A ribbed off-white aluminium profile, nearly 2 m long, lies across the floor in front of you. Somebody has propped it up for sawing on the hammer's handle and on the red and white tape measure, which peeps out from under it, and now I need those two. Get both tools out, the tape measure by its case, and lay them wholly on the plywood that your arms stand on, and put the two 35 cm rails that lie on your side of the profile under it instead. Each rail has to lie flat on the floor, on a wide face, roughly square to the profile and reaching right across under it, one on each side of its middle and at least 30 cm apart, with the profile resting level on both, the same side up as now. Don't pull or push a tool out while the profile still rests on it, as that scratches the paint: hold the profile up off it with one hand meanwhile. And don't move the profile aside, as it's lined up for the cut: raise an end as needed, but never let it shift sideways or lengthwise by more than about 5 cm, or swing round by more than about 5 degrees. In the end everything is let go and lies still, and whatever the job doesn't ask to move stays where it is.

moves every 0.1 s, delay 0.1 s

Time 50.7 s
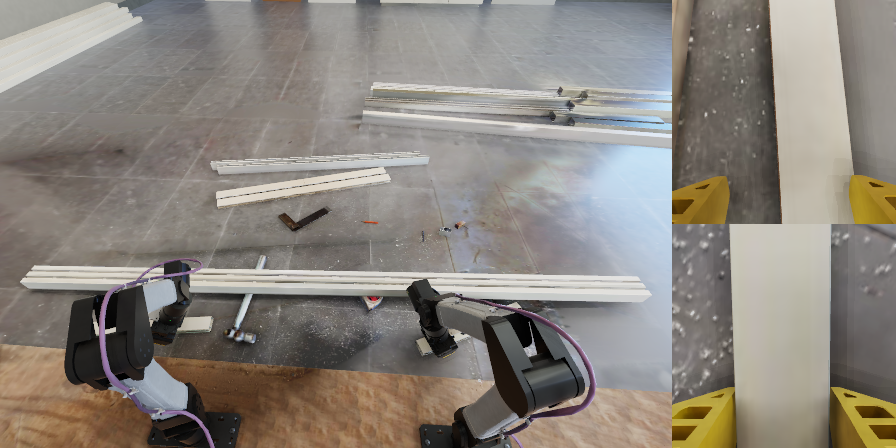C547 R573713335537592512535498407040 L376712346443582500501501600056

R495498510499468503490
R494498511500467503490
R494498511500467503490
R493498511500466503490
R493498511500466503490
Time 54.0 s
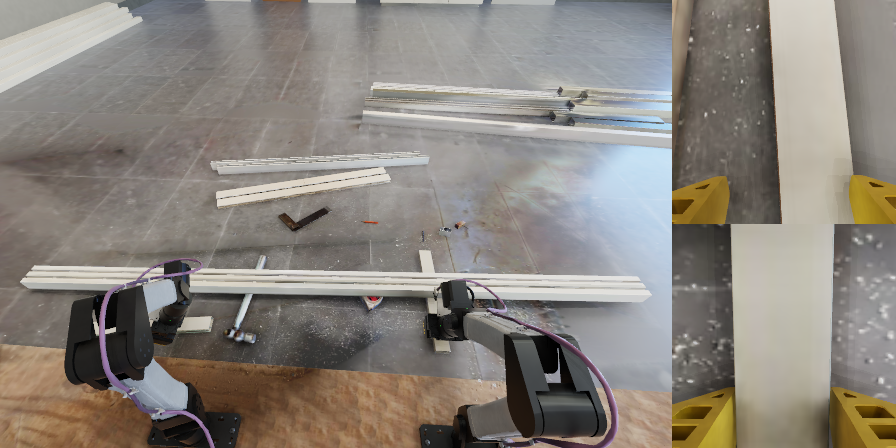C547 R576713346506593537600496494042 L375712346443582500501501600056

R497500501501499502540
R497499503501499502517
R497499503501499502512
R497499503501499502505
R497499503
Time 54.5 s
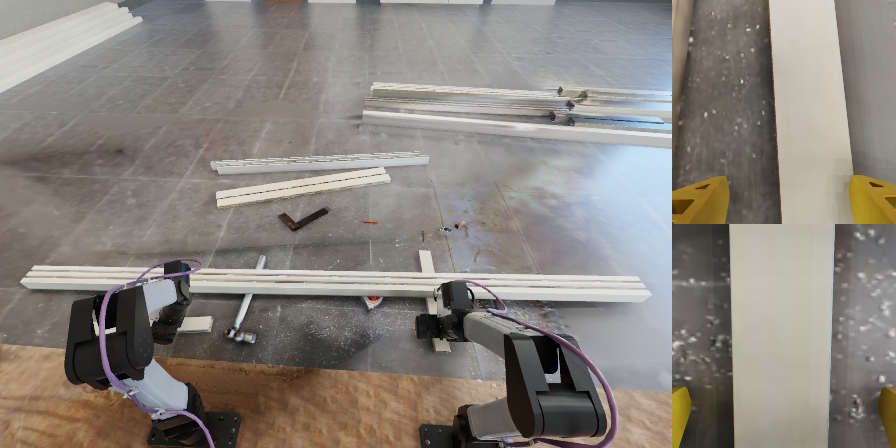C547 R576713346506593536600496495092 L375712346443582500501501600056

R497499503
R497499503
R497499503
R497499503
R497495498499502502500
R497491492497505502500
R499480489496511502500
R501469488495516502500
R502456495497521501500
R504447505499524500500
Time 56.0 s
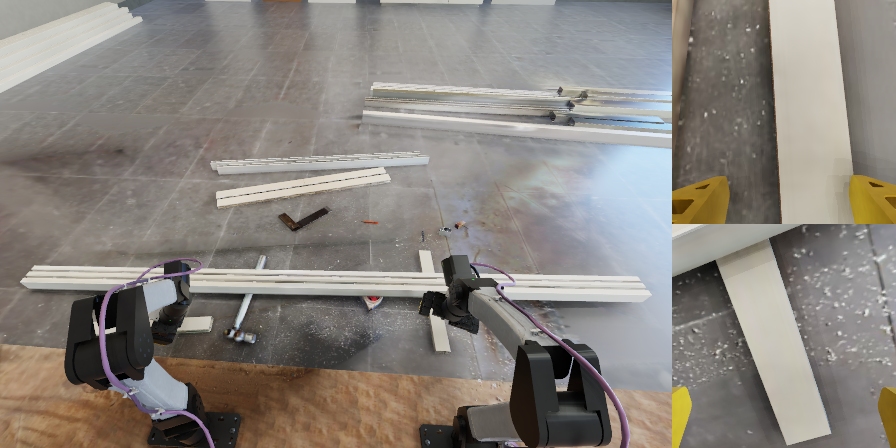C547 R576696346511597523592500460092 L375712346443582500501501600056

R515469508493531502500
R514475510495531503500
R512480512495531504500
R511487514496531506500
R510491516498531507500
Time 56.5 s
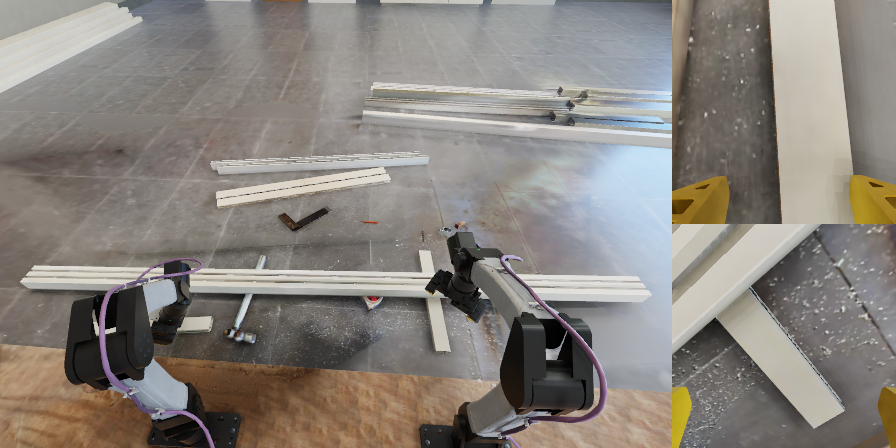C547 R580688352511599513573500432092 L375712346443582500501501600056

R509494517500530508500
R508494518500530508500
R508494521501530508500
R508494522502530508500
R509494521503530508500
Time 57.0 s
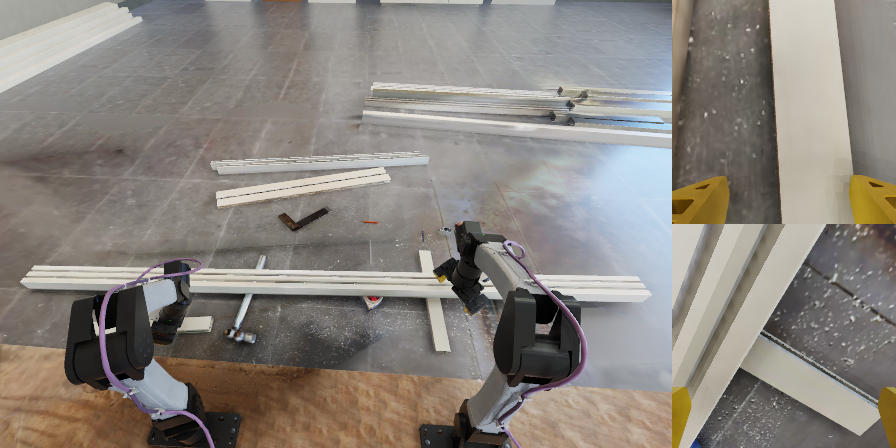C547 R584689359507599509547504412092 L375712346443582500501501600056

R509494522503530507500
R509493523504529507500
R508493523504526506500
R507493519504522505500
R506493518504518504500
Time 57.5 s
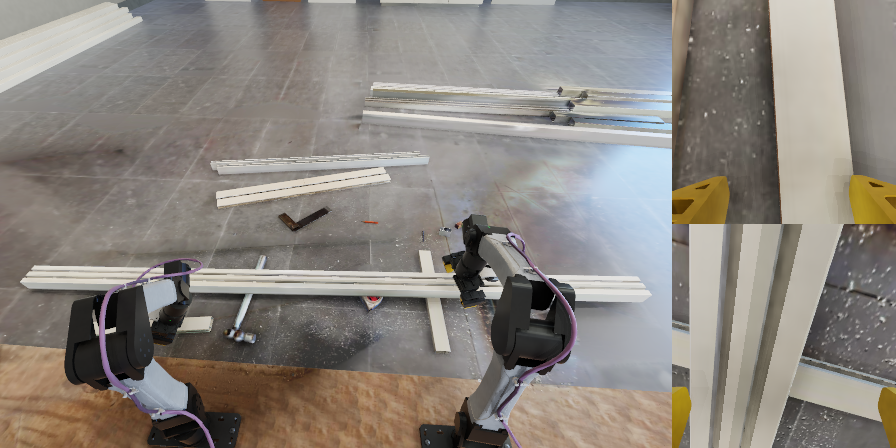C547 R587691366503599510517509402092 L375712346443582500501501600056

R505493516504515503500
R505492517505513503500
R505492517505512502500
R506492517505511502500
R506492518505510502500
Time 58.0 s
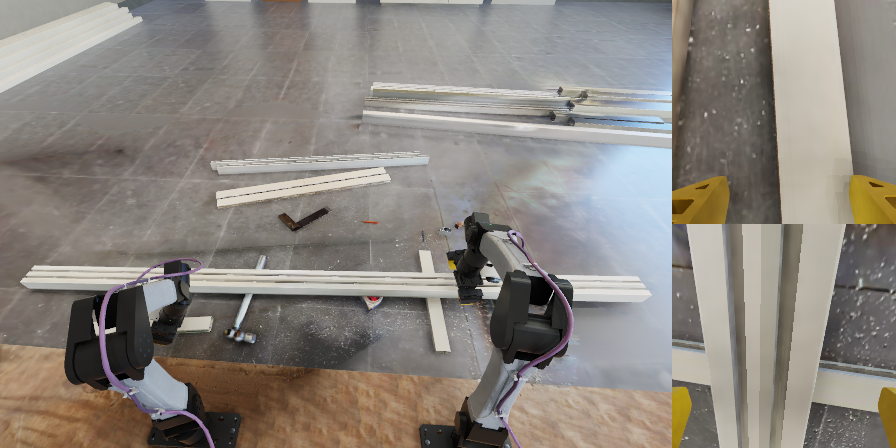C547 R588691369502599510503510401092 L375712346443582500501501600056

R505491514505507499500
R505490512504505497500
R504489510504504497500
R503489510504503498500
R504490510504503498500
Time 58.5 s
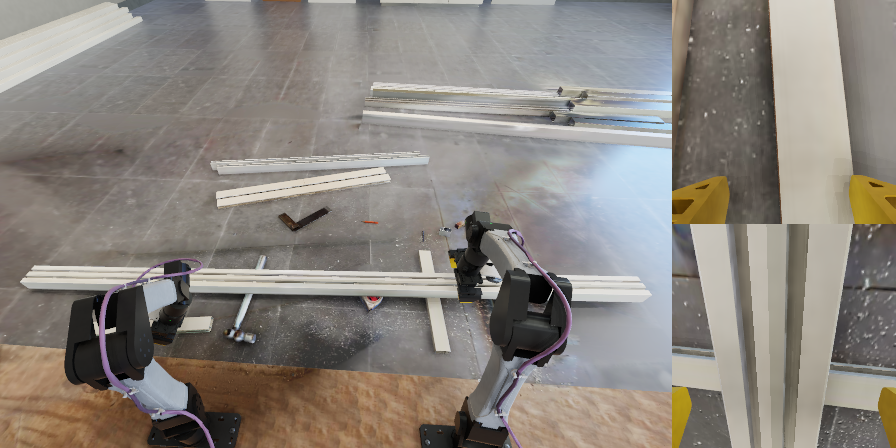C547 R589691370502599511499511401092 L375712346443582500501501600056

R504490510504503497500
R504490510504503497500
R504490510504503498500
R505490509504503498500
R505490509504503498500
R504490510504503497500
R504490509504503497500
R504490509504503498500
R505490509504503498500
R504490509504503498500
R503490509504503498500
R503490509504503498500
R505490512504504497500 L504500500499498500512
R506491515504505496500 L508499499498496500512
R506496517503505495500 L515499501498495501507
R507502516501505495500 L520498502498494501500
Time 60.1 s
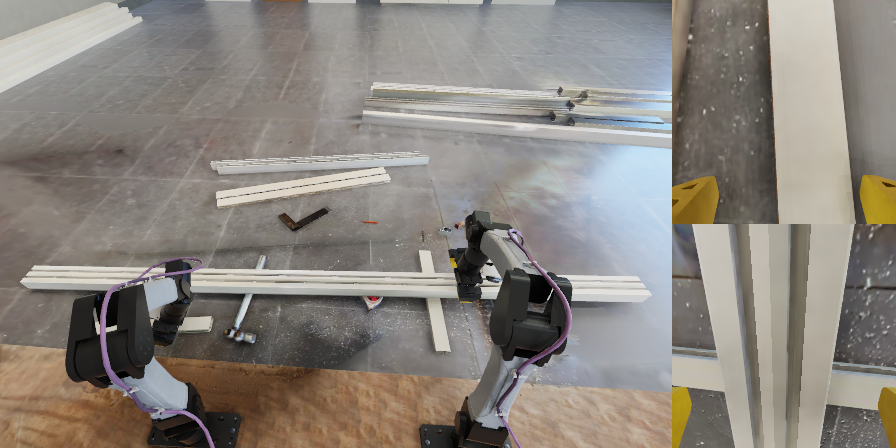C547 R589691371502599511497511401092 L376712347443582499500502600067

R506510514499504495500 L525501503499494502500
R504515514497503495500 L525503504500494502500
R504516514497503496500 L524507501500495502500
R503515514497502496500 L520510500499495501500
R504507511499502496500 L512507497499495501500
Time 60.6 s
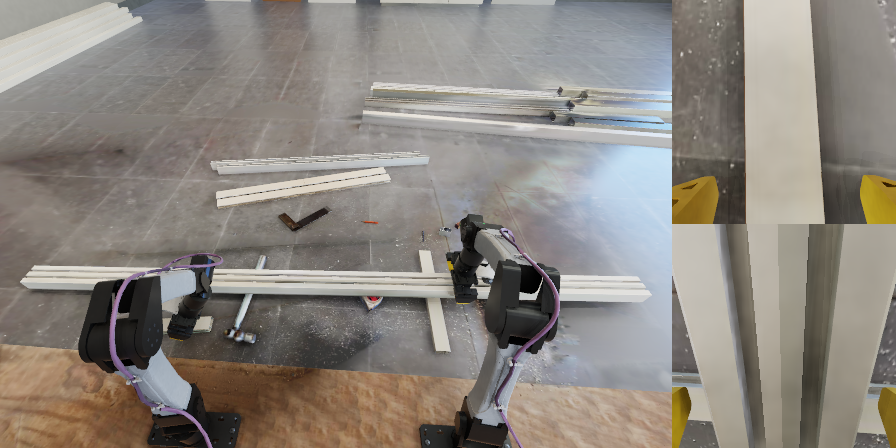C547 R589699373503600504496504400092 L386713351443582498499502600067

R504505511500502495500 L509508496499496501500
R503503511500502495500 L507508495500497501500
R503502511501502496500 L506508495
R503501510500502496500 L505508495
R503499509501502496500 L504508495
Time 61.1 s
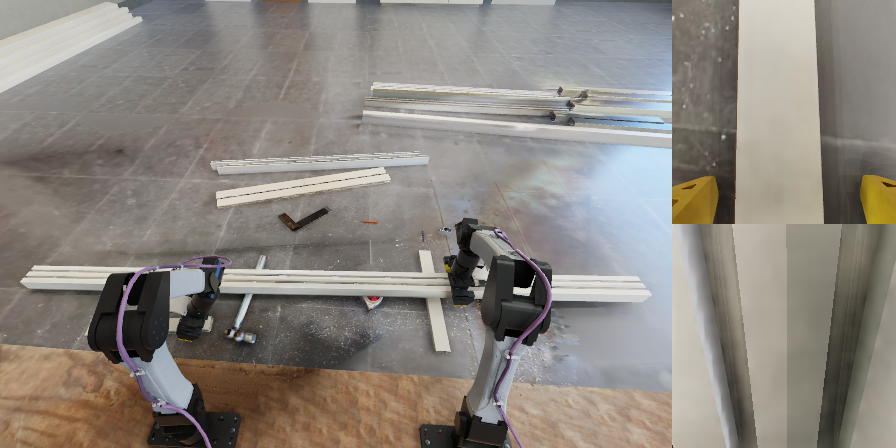C547 R589704373503600500496500400092 L390716351443582497496502600067

R503499507500502497500 L502506495
R502499504500501497500 L501505494
R502500502499501498500 L500504495500500500500
R501500499 L500504494
R501501498498500499500 L500504494
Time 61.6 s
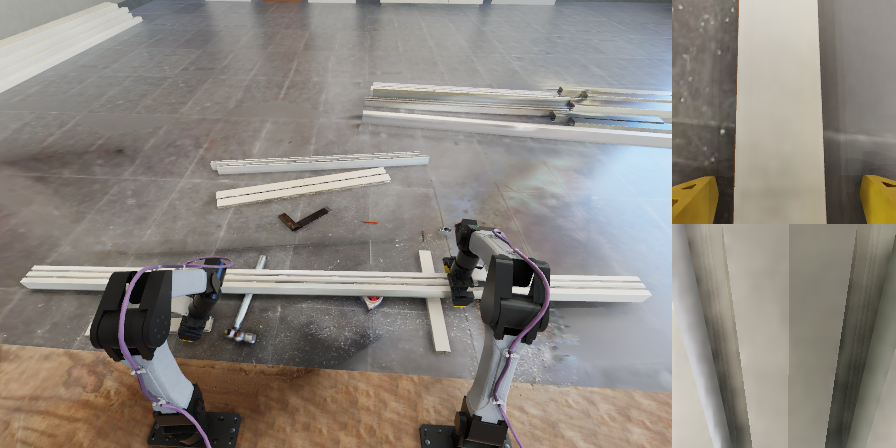C547 R589705373503600499496499400092 L391717351443582496496502600067

R501501498 L500504493
R501501498 L500504493
R501501498 L500504493
R501501498 L500504492
R501501498 L500504492
R501500498 L500503494
R501499499 L500501497
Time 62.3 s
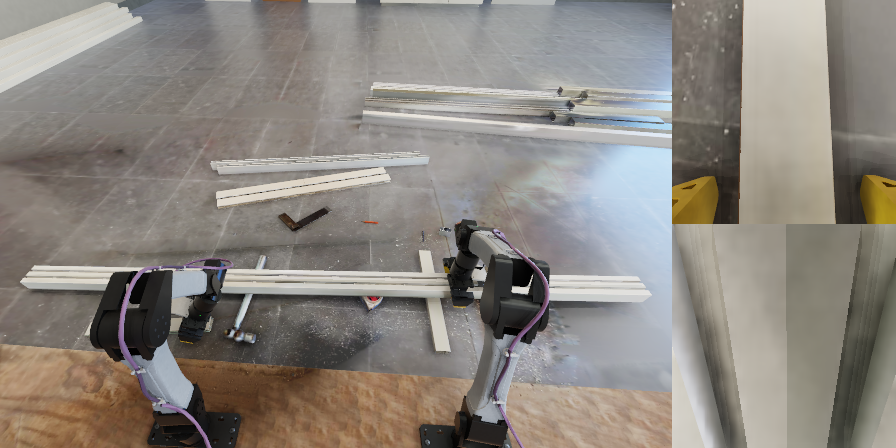C547 R589706373503600498496499400092 L391717350443582496496502600067

R501498499 L500501497
R501498499 L500501497
R501498499 L500501497
R501498499 L500501497
R501498499 L500501497
R501498499 L500500498
R500498499
R500498500
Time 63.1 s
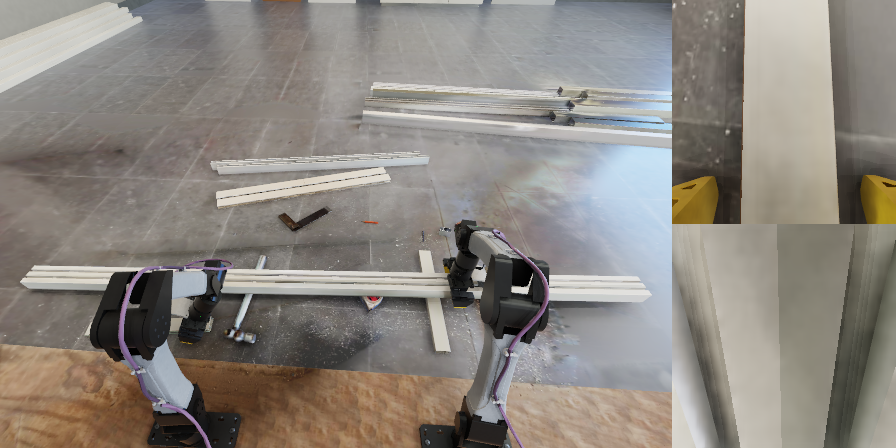C547 R589706372503600498496498400092 L390718350442582496496502600067

R500498501
R500498501
R500498501
R500498501
hold
hold
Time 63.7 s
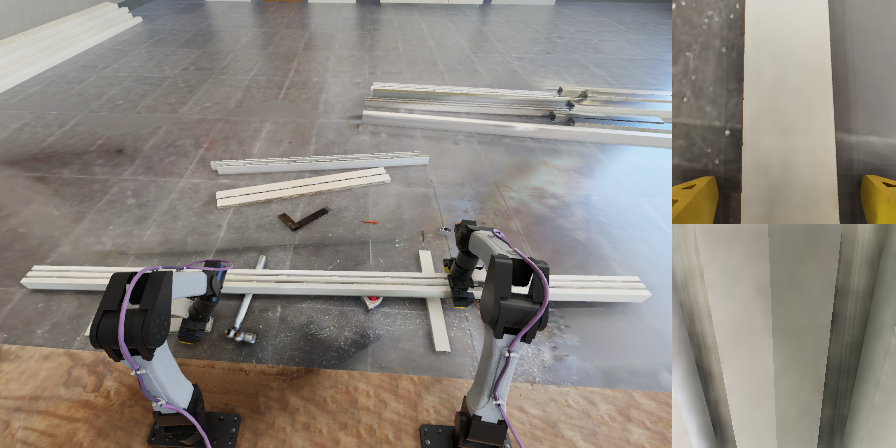C547 R590706372504600497496497400092 L390718350442582496496502600067

R499498501
R499499501501500500460 L501500498500500499460
R499499501501500500460 L501500498500500499460
R499499501501500500460 L501500499500500499460
R499499501501500500460 L501500501500500499461
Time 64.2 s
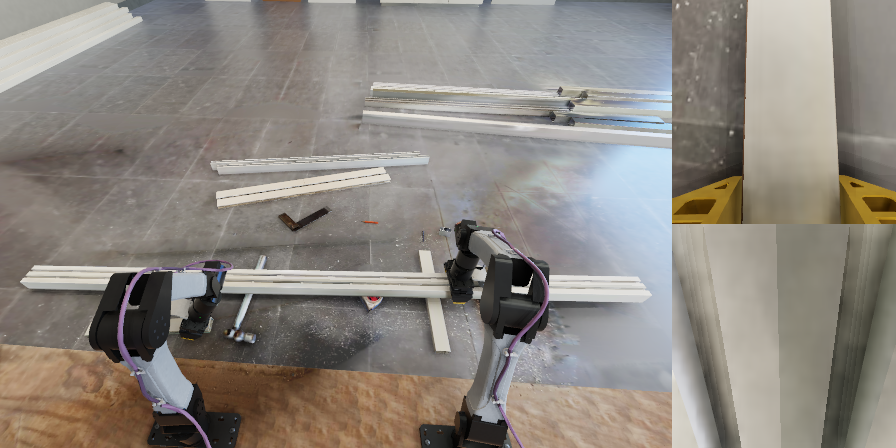C547 R590706372504600497496497400064 L390718350442581496496502600040

R499499501501500500460 L501500501500500499461
R499499501501500500460 L501499501500500499461
R500492501
R499485501
R499485501
R499486501
R499487500
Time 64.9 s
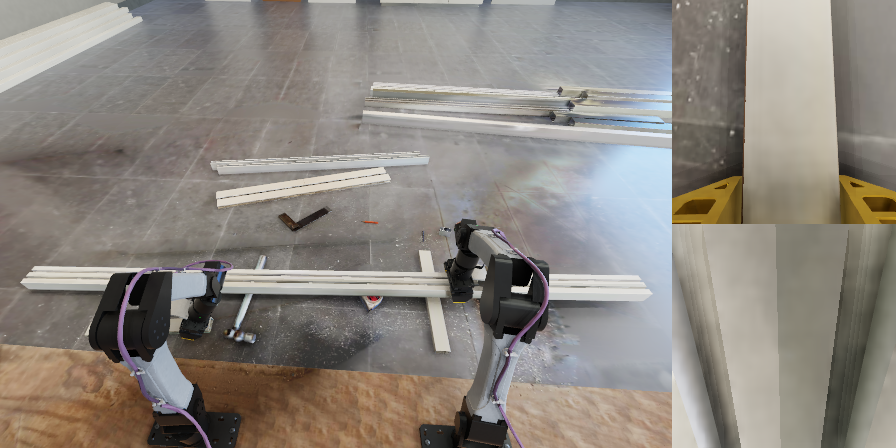C547 R590705373504600497496498400064 L390718349442581496496502600040

R500488499
R499485499
R499482499
R498471500502500499490
R498461501504500498490
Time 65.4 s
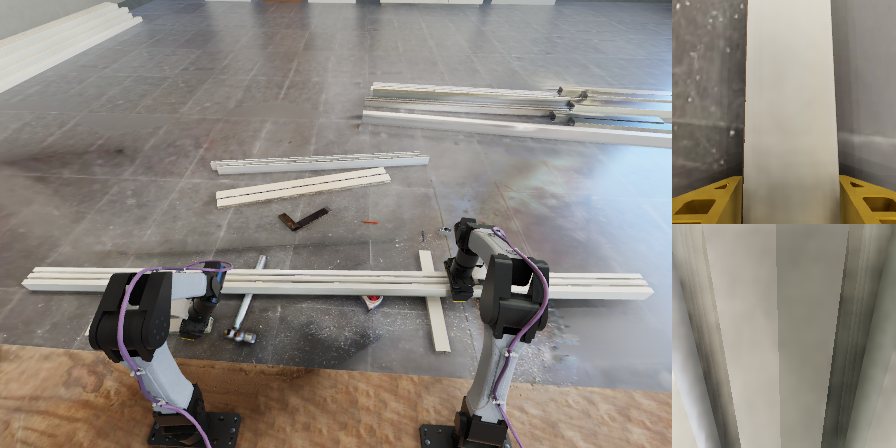C547 R590704373505600497496497400064 L390718349442581496496502600040

R497449501505501497490
R496438502507500496490
R497440504509500496490
R496434504511500495490 L501499503500502499490
R496429501511501495490 L501499504500503499490
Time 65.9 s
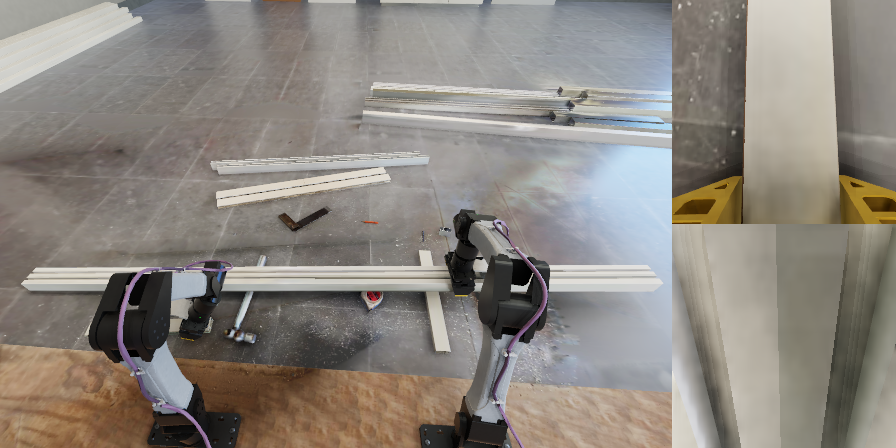C547 R589696373507600495496495400064 L390718349442582496496502600040

R497432501511501495490 L501499504500504498490
R497428502513501495490 L499499506501508498490
R497425500514501495490 L498498508502511498490
R497431499513501495490 L497499508502511498490
R497429499514501495490 L495501508502516499490
